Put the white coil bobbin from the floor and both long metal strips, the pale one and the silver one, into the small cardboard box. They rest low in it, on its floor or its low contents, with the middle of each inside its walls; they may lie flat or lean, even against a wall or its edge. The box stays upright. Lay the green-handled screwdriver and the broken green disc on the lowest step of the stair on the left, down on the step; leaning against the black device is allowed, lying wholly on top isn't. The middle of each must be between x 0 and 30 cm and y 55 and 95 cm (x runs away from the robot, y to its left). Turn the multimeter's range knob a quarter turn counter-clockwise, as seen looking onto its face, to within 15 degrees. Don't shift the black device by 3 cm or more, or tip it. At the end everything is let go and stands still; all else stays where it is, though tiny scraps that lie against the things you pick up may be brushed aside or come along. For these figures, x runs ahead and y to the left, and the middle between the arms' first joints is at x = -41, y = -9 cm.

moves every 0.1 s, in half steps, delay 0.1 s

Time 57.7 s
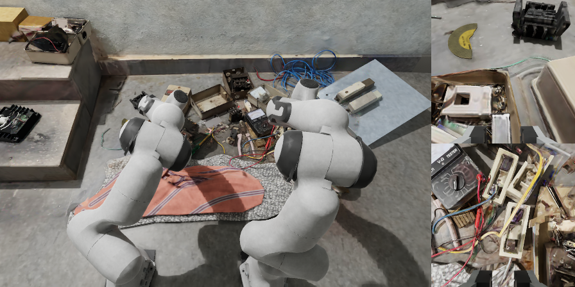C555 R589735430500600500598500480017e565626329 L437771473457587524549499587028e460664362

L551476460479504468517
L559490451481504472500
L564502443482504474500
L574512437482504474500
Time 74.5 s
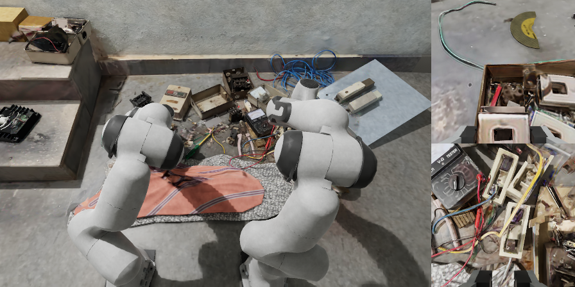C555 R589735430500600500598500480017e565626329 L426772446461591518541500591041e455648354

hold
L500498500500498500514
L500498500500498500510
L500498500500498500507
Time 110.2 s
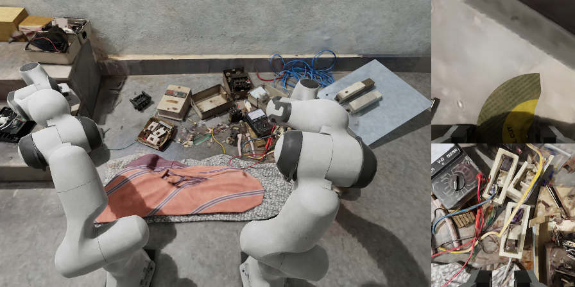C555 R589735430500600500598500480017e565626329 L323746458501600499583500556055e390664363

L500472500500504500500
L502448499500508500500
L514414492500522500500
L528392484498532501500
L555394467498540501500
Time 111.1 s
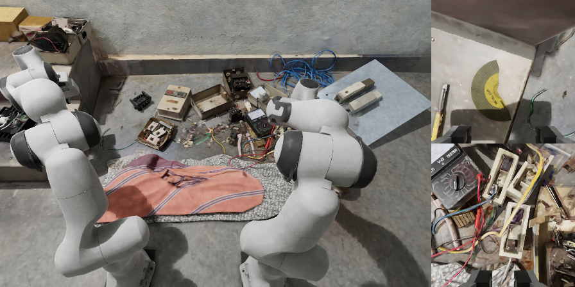C555 R589735430500600500598500480017e565626329 L331725457501600501594498535055e395651357

L558478449498522504500
L537490460499514505500
L527494468499512505500
L521496473501510506500
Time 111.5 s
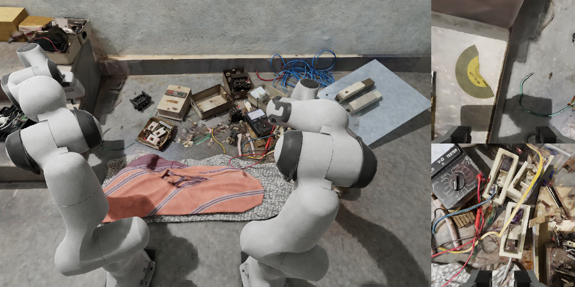C555 R589735430500600500598500480017e565626329 L341719451503600499597497524055e400642351

L520496479501510506500
L518496480502510508500
L517496481502510508500
L518496483502510508500
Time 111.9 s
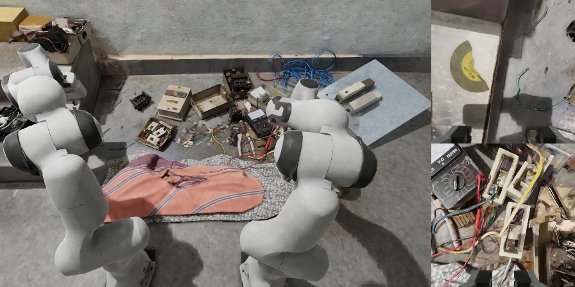C555 R589735430500600500598500480017e565626329 L344718449503600499598497520055e402639348

L518496483502508508500
L514496485501506509500
L508500486500506507500
L505502488501504506500
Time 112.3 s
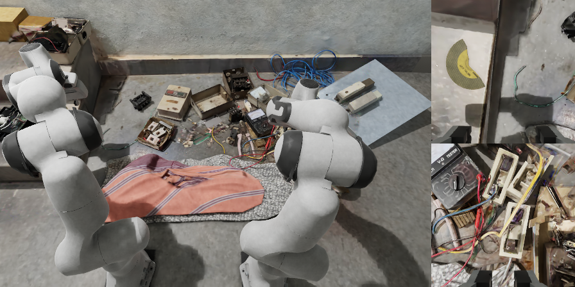C555 R589735430500600500598500480017e565626329 L346716448503600499599497517055e403637346

L501506490501504506500
L499506491501502506500
L499506491501502506500
L499506494501502506500
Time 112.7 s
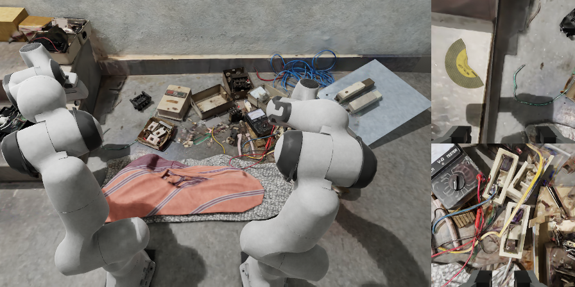C555 R589735430500600500598500480017e565626329 L347716447503600499599497516055e403637346

L500504493501502506500
L501502495
hold
hold
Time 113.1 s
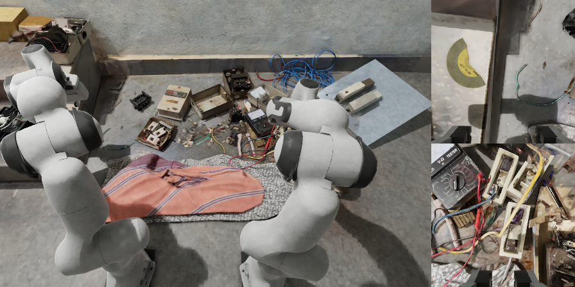C555 R589735430500600500598500480017e565626329 L347717446501600499599500515055e404636345

hold
hold
hold
hold
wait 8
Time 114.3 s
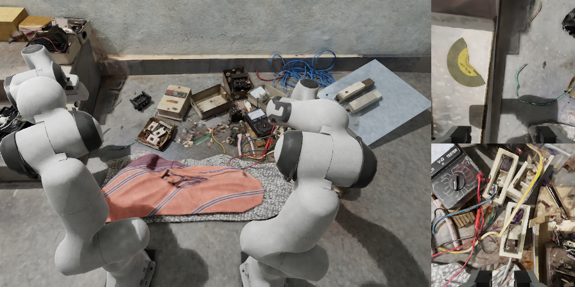C555 R589735430500600500598500480017e565626329 L347717446500600499599500515055e404636344

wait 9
L498498504
hold
hold
hold
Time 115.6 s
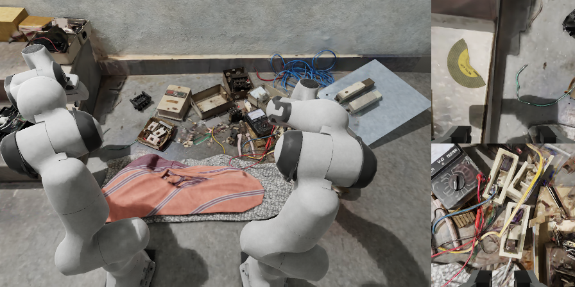C555 R589735430500600500598500480017e565626329 L347717446500600500599500515055e404636345

done
